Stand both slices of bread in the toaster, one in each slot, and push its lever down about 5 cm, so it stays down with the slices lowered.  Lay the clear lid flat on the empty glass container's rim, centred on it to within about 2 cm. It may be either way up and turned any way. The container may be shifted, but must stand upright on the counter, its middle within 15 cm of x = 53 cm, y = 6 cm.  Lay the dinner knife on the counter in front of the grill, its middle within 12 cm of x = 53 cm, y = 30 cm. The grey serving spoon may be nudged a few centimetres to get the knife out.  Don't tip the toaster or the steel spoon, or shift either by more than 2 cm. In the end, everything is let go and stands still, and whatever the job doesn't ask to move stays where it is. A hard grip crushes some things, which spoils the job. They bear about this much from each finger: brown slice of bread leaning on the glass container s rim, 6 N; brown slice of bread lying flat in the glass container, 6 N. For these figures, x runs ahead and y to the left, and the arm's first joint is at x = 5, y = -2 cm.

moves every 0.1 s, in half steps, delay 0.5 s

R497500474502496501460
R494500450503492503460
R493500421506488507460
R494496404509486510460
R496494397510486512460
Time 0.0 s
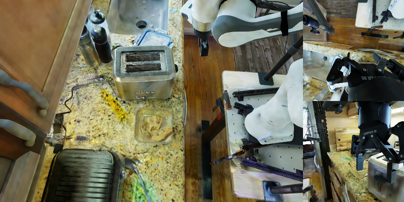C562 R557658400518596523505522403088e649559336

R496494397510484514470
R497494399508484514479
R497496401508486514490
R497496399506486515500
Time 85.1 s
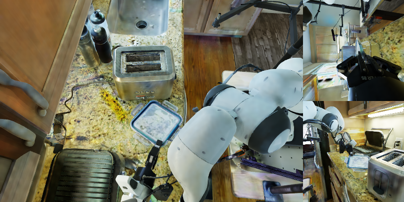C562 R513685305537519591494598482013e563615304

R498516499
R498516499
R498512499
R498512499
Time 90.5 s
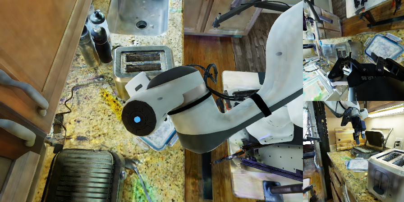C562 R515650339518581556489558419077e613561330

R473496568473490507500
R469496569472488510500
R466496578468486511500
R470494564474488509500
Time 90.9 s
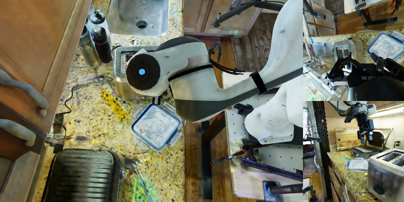C562 R514650350515588545491547412077e619559331

R470494571475490509500
R466494572475490509500
R458492582474488509500
R459492568477490508500
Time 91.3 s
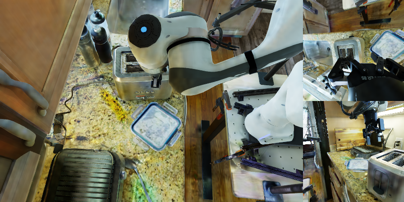C562 R512650361512593534492535407077e620559333

R454498575479492508500
R452502580482492509500
R449504591482492509500
R451504576486492508500
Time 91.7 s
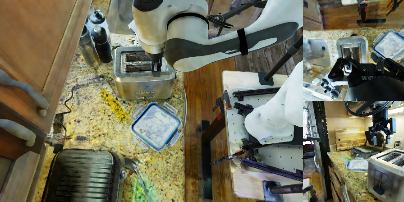C562 R511650373509597521494522403077e620559336

R452504582487492506500
R449506585487492506500
R450506595485492506500
R456504581487494506500
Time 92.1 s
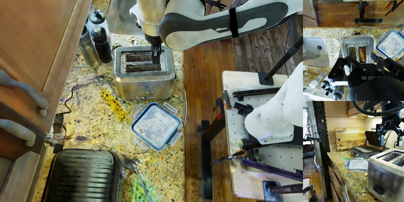C562 R510649384506599513496513401077e618560339

R457504585487494506500
R458504588487494504500
R458504597485494504500
R464502581487494504500
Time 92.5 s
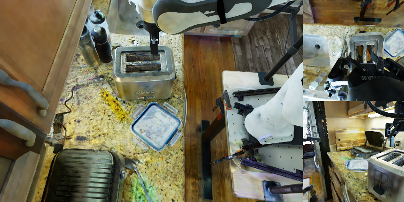C562 R507650395505600508497508400077e613561344

R467510584487494504500
R470514587486494502500
R471516589486494502500
R484536585488494503500
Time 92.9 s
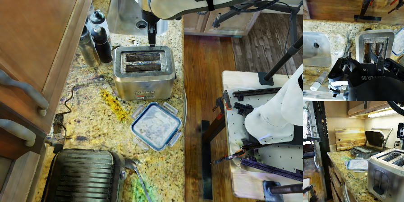C562 R505651404503600503498503400077e609563349

R498554575490494503500
R504560559492494502500
R511566547495494504500
R515572539498496507500
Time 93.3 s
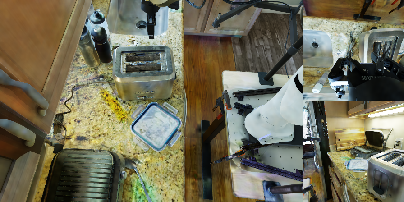C562 R504652415502600498499498400077e604566355

R524582535500496506500
R520564526502496506500
R519568524502496506500
R519572522502496508500
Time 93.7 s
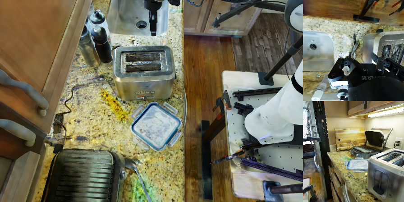C562 R507661425503600493500493400077e601569361

R519576524502498508500
R517582522502498506500
R510580522502498506500
R502572520502496506500
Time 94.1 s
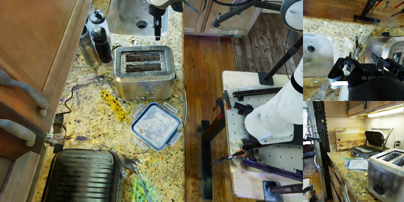C562 R512671428504600492500492400077e601570363

R493550519502496508500
R488542518502496508500
R486536518502498508500
R486534518502498506500
